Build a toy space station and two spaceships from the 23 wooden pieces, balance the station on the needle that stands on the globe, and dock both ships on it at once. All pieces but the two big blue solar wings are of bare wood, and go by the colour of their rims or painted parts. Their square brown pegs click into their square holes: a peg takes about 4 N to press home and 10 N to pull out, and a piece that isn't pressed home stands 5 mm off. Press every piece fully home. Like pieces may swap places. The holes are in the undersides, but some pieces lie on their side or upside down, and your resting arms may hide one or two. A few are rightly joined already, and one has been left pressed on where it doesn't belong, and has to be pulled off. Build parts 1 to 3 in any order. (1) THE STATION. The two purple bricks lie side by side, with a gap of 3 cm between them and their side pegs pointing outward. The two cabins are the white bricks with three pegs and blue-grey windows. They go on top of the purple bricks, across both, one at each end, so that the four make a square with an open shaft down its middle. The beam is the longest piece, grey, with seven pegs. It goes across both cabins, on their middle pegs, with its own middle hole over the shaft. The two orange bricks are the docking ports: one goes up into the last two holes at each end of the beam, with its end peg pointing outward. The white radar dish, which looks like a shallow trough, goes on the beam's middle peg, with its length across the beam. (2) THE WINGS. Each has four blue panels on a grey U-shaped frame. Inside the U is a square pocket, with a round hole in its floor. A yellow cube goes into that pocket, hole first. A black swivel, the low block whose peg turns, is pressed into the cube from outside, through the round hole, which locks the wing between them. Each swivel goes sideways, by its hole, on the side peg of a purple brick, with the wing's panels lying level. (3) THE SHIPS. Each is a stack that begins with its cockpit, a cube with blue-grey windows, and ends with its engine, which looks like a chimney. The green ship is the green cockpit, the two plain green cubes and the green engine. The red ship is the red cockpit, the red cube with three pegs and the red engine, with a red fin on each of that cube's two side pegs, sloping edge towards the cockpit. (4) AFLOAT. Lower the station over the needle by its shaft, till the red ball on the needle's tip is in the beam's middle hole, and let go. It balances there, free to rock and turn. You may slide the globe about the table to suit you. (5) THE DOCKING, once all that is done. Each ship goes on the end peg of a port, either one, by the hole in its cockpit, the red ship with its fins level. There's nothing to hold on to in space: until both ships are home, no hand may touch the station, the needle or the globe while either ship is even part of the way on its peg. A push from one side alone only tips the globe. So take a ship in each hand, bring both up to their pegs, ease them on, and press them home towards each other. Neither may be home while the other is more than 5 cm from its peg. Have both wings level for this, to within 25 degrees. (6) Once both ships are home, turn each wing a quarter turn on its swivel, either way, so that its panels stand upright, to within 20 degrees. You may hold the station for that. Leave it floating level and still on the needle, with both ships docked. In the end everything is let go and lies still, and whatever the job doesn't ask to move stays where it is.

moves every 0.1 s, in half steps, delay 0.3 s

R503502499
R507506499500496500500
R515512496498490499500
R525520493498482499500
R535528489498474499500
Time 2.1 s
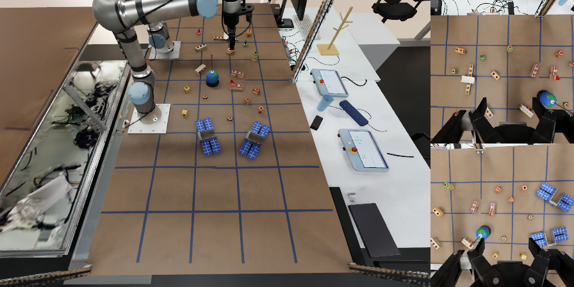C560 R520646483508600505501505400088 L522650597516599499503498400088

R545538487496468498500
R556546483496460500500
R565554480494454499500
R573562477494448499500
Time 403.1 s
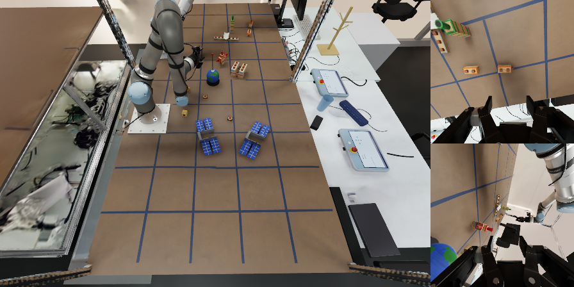C560 R478698548543520588485405529055 L586692723523597496522499598069

L449544426512554507500
L435554408514566508500
L421562396515576511500
L407570383517584512500
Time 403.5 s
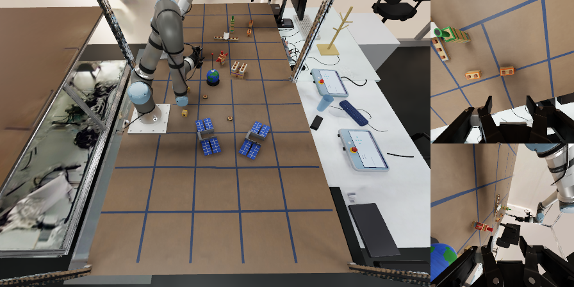C560 R478698548543520588485405529055 L583695719522597496533497594069

L392576372517590512500
L377580366517594512500
L365584360516596513500
L353584357514596513500
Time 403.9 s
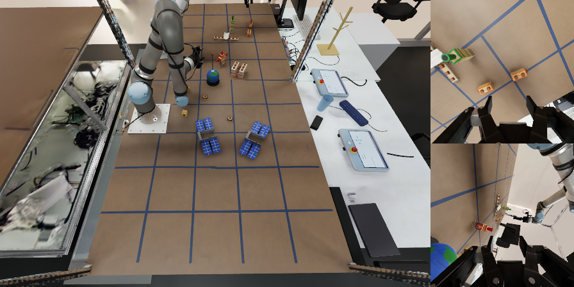C560 R478698548543520588485405529055 L574702707517599496559493580069

L346584357513596515500
L342582361511594514500
L343578369510590513500
L348572377508582512500
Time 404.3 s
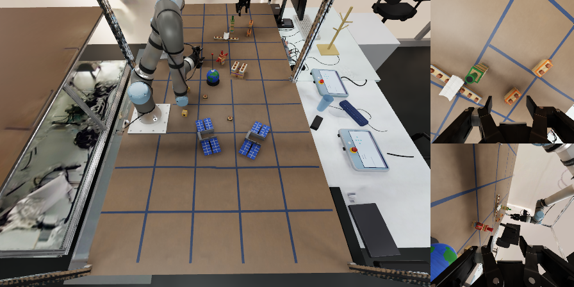C560 R478698548543520588485405529055 L559711691510599497586493550069

L360564391506574511500
L375556406505564509500
L397544425503552508500
L424532445502538505500
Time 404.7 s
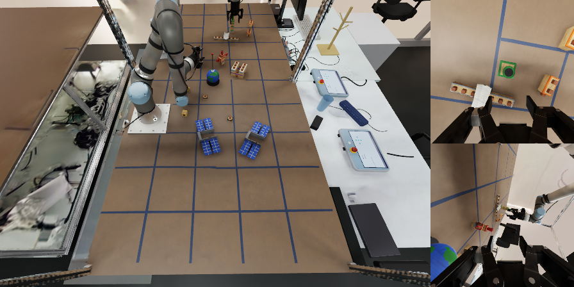C560 R478698548543520588485405529055 L540721675504600499599496515069

L451520463501524503500
L472512479501514503500
L485506489499506502500
L493504495
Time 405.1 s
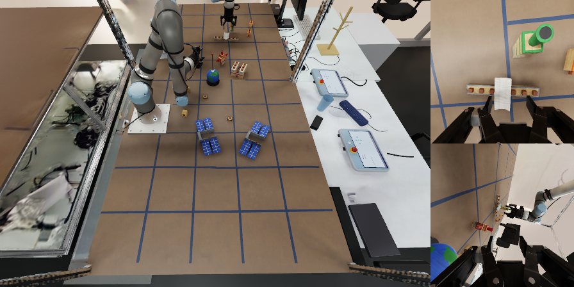C560 R478698548543520588485405529055 L527726665501600500600499491069

L497502497
L497502497
hold
hold
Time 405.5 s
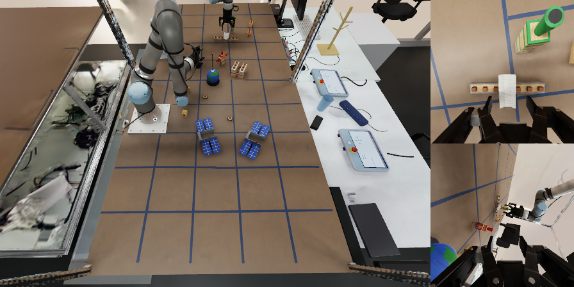C560 R478698548543520588485405529055 L525727664500600500599500487069

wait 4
L499506502
L498512504
L498522504
L500532504
L499536502
L499538502
L499536502
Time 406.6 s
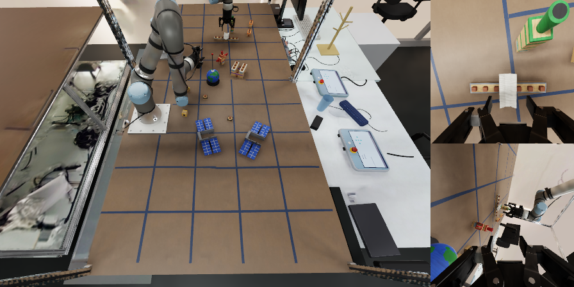C560 R478698548543520588485405529055 L524729663500600500599500487069

L499532502
L499528502
L499522502
L499518502
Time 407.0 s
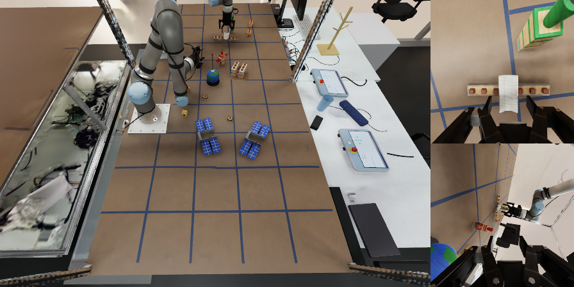C560 R478698548543520588485405529055 L524733663500600500599500487069

L499514502
L499510502500500500460
L501506503500500500460
L501504503500500500460
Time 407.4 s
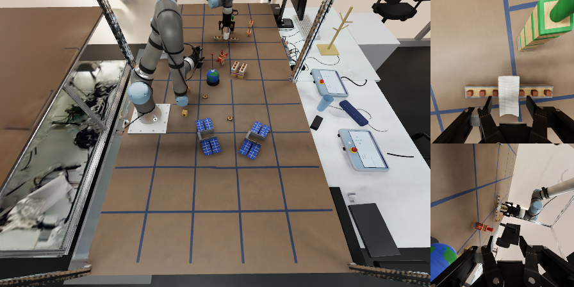C560 R478698548543520588485405529055 L524735663500600500599500487069

L501504503
L499502502500500500460
L499502502502500501460
L496496500502500501460
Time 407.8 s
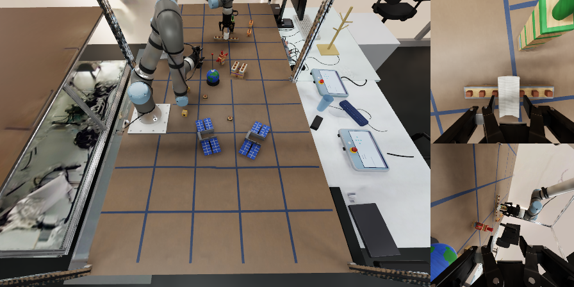C560 R478698548543520588485405529055 L524736663500600500599500487051

L496494500502500501460
L497496501
L497496501
hold
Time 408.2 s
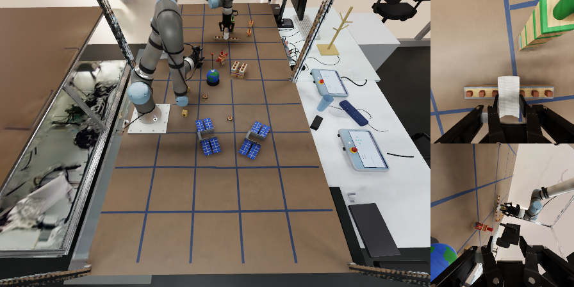C560 R478698548543520588485405529055 L524736663500600500599500487043

hold
L500458500
L500420500
L500382500
L502356501
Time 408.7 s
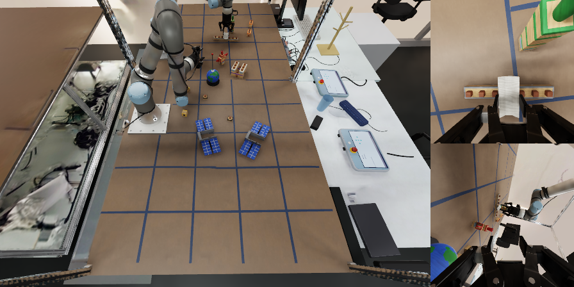C560 R478698548543520588485405529055 L524735663499600500599501487043

L502344501
L502338501
L502334501
L502334501
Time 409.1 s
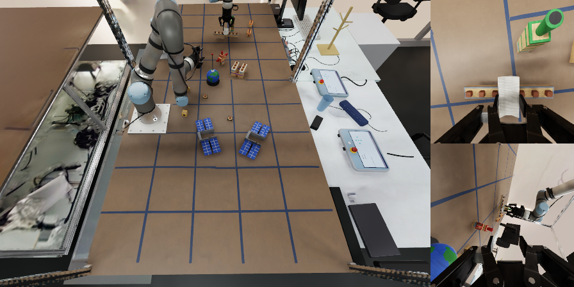C560 R478698548543520588485405529055 L523723663499600500599501487043

L502372501
L500412500
L500450500
L502474501
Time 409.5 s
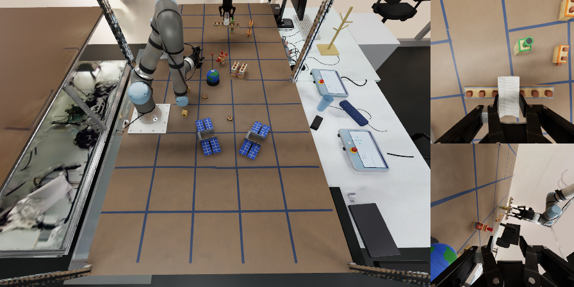C560 R478698548543520588485405529055 L523704663499600500599501487043

L502488501
L502494501
hold
hold
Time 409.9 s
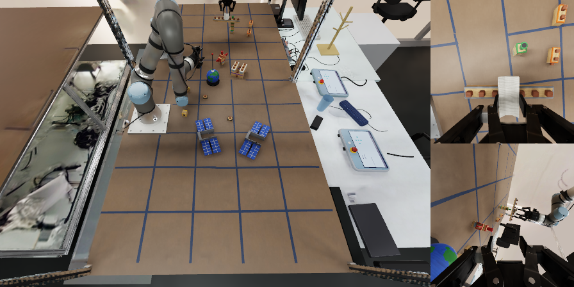C560 R478698548543520588485405529055 L523696663499600500599501487043

hold
hold
hold
L504502502
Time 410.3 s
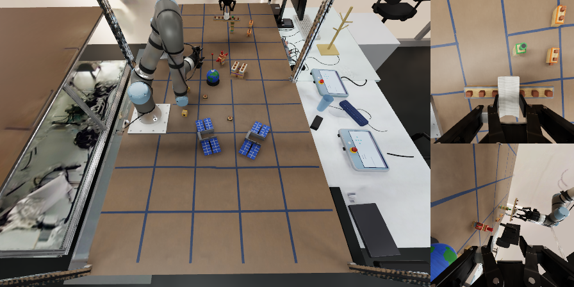C560 R478698548543520588485405529055 L524695663499600500599501487043

L514502508498492499490
L528502516500484500490
L546504529500472500490
L565508541500460500490
L582512553500448500490
L597516564500436500490
L610522572500428500490
L619528578500420500490
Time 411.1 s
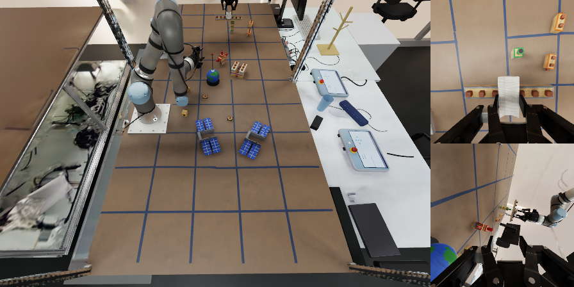C560 R478698548543520588485405529055 L529695666500600500600500498043

L627536584499414502490
L630544587499410502490
L632554588499408502490
L630562587500406500490
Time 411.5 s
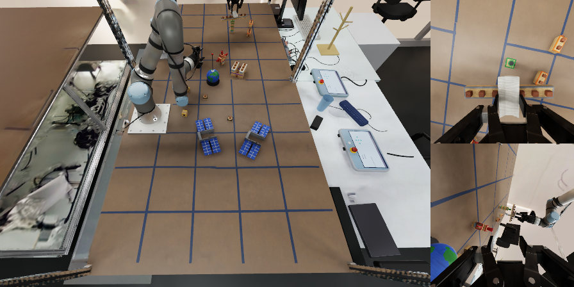C560 R478698548543520588485405529055 L542697675500600500596500526043

L625568585500406500490
L619574582500408500490
L610576578500412500490
L600576572500416500490
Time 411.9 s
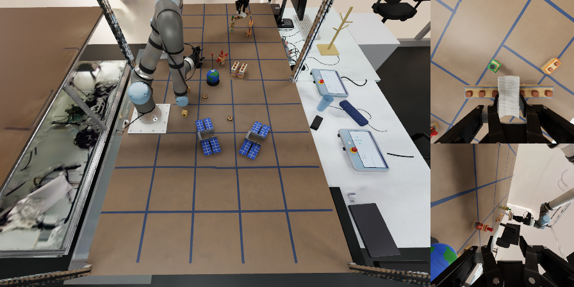C560 R478698548543520588485405529055 L558703685500600500580500560043

L589574565500424500490
L576570555500432500490
L564564548499442502490
L549554537499452502490
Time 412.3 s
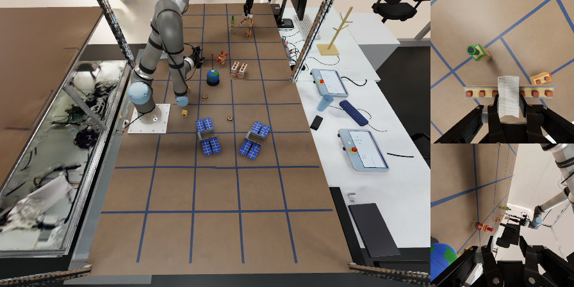C560 R478698548543520588485405529055 L572711694500600500552500585043

L534542528499466502490
L521528518500478500490
L510518511500486500490
L504512506500492500490
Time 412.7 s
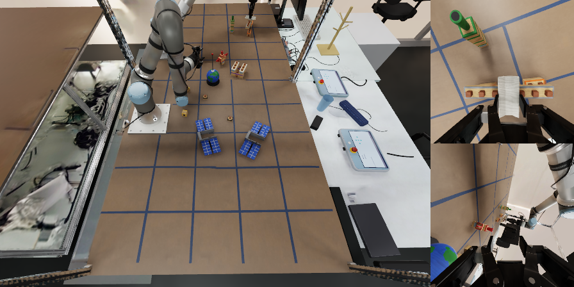C560 R478698548543520588485405529055 L580718700500600500529500596043

L503508503
L501506503
L499504502
hold
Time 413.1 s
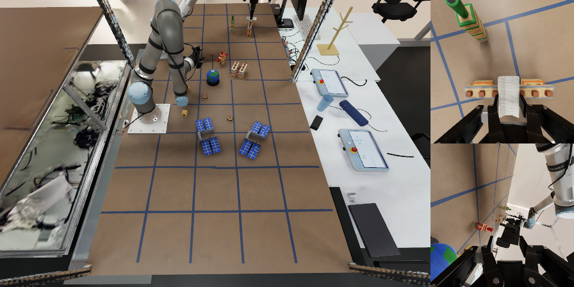C560 R478698548543520588485405529055 L582720701500600500522500598043

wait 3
L501508498
L501512498
L501518498
L502520496
L502520496501498503490
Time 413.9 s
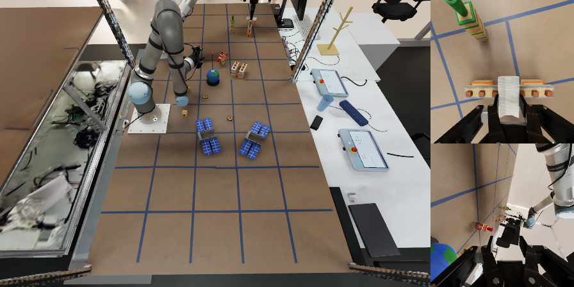C560 R478698548543520588485405529055 L582721702500600500521500598043

L502516496
L500514496
L502510496
L502506496
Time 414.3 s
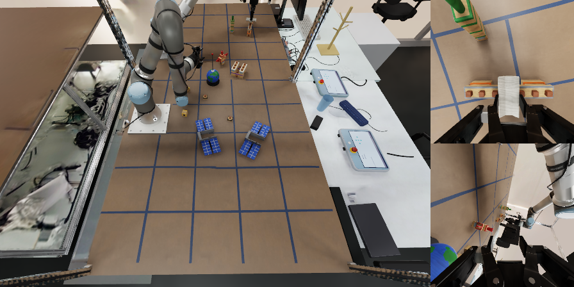C560 R478698548543520588485405529055 L582723702500600500521500598043

L501504498
hold
L501502498
L501504498
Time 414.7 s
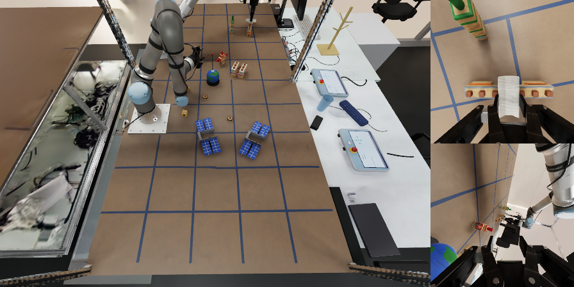C560 R478698548543520588485405529055 L582725702499600500520500598043

L501504498
L501504498
L501504498
hold
L498504499
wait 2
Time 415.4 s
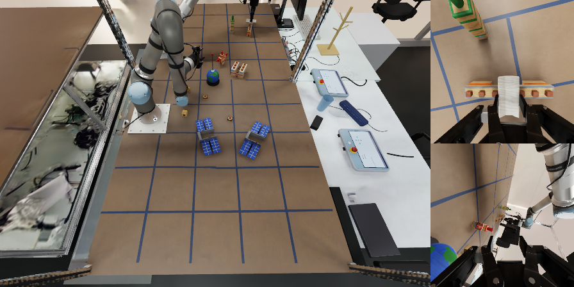C560 R478698548543520588485405529055 L582726701499600501520500598043

L500502500
L500504500
L500504500
L500506500
L500506500
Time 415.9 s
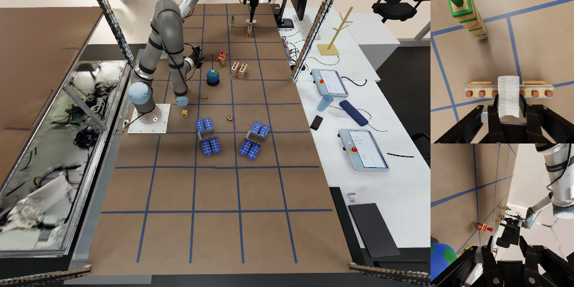C560 R478698548543520588485405529055 L582726701499600500520500598043

L500508500
L500506500
L500506500
L500506500
L500506500
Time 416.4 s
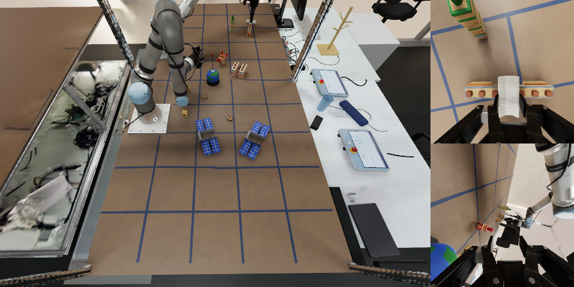C560 R478698548543520588485405529055 L582727701499600501520500598043

L500508500
L500508500
L500508500
L498508499
L498508499
L498508499
L498508499
L498506499
L498506499
L498508499
L498508499
L498508499
L498508499
L498508499
L498508499
L498510499
L498510499
L498510499
L498510499
L498508499
L498508499
L498508499
